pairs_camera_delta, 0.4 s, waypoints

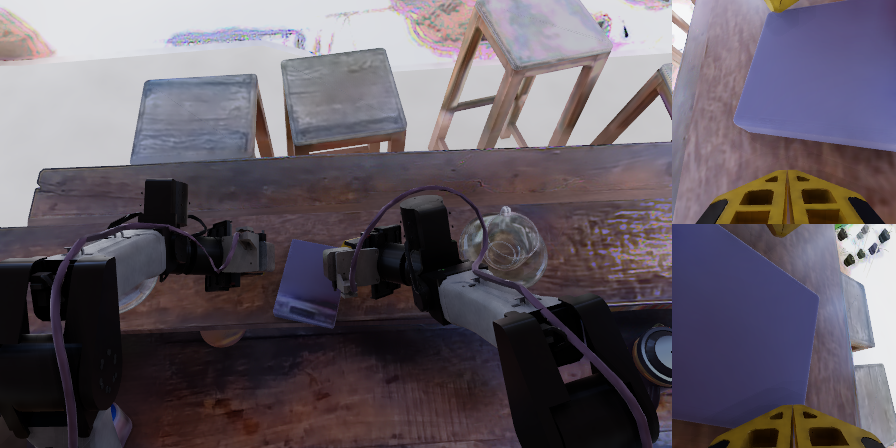R 17 48 865, -69 -8 72, -5 -98 -16, 0. L -114 57 869, 75 9 65, 4 98 -18, 0. Camera 956, 0 -49 -87

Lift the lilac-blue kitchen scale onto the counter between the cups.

R: position x=+17 y=+6 z=+14 rotation rx=-1.8 ry=+5.1 rz=+1.6 | L: position x=-3 y=+3 z=+5 rotation rx=-1.1 ry=-0.4 rz=+0.1
